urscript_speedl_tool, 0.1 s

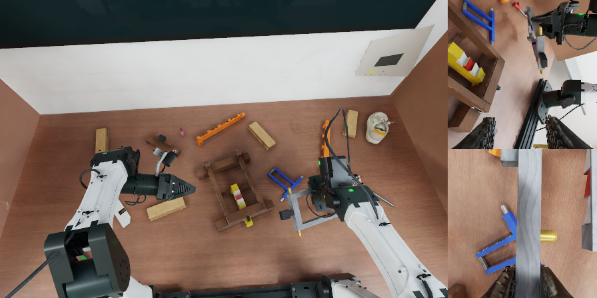R 291 738 256, 10 91 41, 19 39 -90, 14. L -102 642 230, 93 36 4, 34 -84 -42, 37. Camera 865, -1 88 48, 100 1 0

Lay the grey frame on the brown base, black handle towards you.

speedl(in_tool([-0.190, -0.150, -0.046, 0.63, -0.61, 0.08]), a=5) # right
rq_move(255) # right
speedl(in_tool([0.110, 0.006, 0.057, -0.22, 0.09, -1.17]), a=5) # left
rq_move(151) # left
